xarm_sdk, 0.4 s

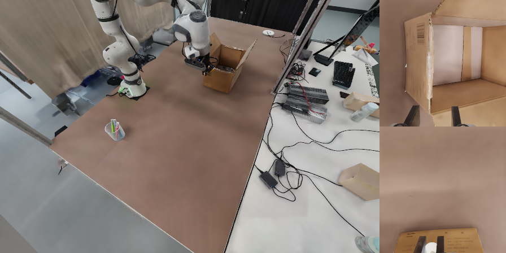R 524 -392 270, 2 30 -96, -100 7 0, 14. L 525 222 385, 1 -53 -85, 2 -85 53, 34. Camera 846 -1152 849, -29 50 -82, 87 49 -1
right.set_servo_cartesian([524.1, -391.7, 269.9, -179.8, 17.2, -93.9])
right.set_gripper_position(139)
left.set_servo_cartesian([524.9, 222.4, 384.8, 148.1, 0.0, 1.2])
left.set_gripper_position(331)

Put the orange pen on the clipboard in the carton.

right.set_servo_cartesian([553.3, -320.5, 265.8, -180.0, 20.2, -96.0])
right.set_gripper_position(0)
left.set_servo_cartesian([524.9, 222.3, 384.7, 148.1, 0.0, 1.2])
left.set_gripper_position(334)
